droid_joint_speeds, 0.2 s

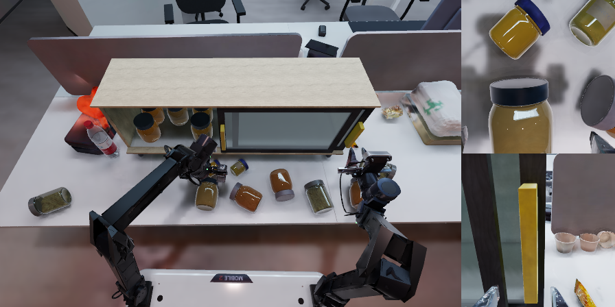R joints -30 92 39 55 -29 1, 437 -447 212, 100 1 1, 1 -100 0, 37. L joints -32 107 99 -63 -4 -24, 368 87 151, 27 -12 -95, -13 -99 9, 88. Camera 6 -15 891, 52 2 -85, 2 -100 -1

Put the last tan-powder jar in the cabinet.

[0.00, 0.00, 0.00, 0.00, 0.00, 0.00, 0.59, -0.04, 0.10, 0.13, -0.23, 0.03, -0.09, 0.00]
